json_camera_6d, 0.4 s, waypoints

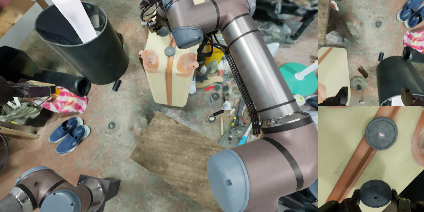R 17 -333 666, -7 -8 99, -94 35 -4, 55. L -366 -57 477, 15 -16 98, -98 -12 13, 87. Camera 1129, -8 -33 -94
{"right": {"position": [0.017, -0.333, 0.666], "rotation": [0.342, 0.934, 0.105, -0.937, 0.347, -0.041], "gripper": 0.055}, "left": {"position": [-0.366, -0.057, 0.477], "rotation": [-0.096, 0.980, 0.177, -0.984, -0.120, 0.132], "gripper": 0.087}}

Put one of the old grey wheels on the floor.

{"right": {"position": [0.183, -0.312, 0.625], "rotation": [0.373, 0.922, 0.102, -0.924, 0.379, -0.054], "gripper": 0.015}, "left": {"position": [-0.366, -0.057, 0.477], "rotation": [-0.096, 0.980, 0.177, -0.984, -0.120, 0.132], "gripper": 0.087}}
